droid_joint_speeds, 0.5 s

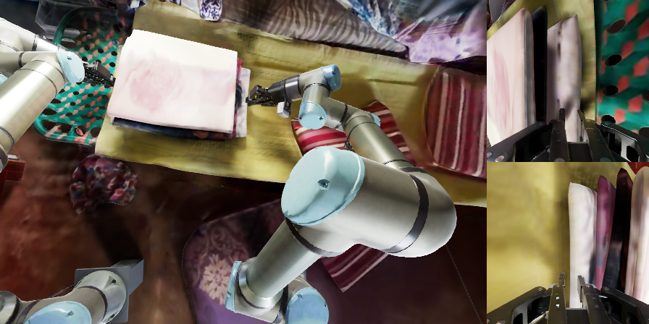R joints 70 -53 99 -123 -47 -19, 651 -190 26, 7 70 -71, 7 70 71, 20. L joints 94 -44 79 -116 -135 14, 695 283 47, -7 -70 -71, 7 71 -70, 20. Camera 278 -71 836, 17 -11 -98, -2 -99 11

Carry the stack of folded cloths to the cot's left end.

[0.00, 0.00, 0.00, 0.00, 0.00, 0.00, 1.00, 0.00, -0.01, -0.01, 0.01, 0.00, 0.00, 1.00]
